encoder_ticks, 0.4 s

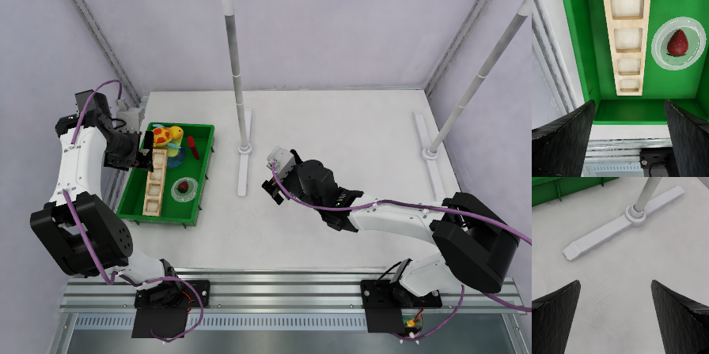R joints 51 86 41 26 6 -12, 293 20 145, 67 66 -33, 74 -64 23, 72. L joints 19 90 82 -61 8 23, 315 403 170, 38 -3 -92, -9 -100 0, 70. Camera -118 20 847, 50 3 -87, 0 -100 -4
2634,3025,2519,2341,2122,1916,72,2261,3071,2982,1356,2140,2307,70

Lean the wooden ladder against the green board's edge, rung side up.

2634,3025,2519,2341,2122,1916,73,2261,3076,2982,1355,2141,2307,70
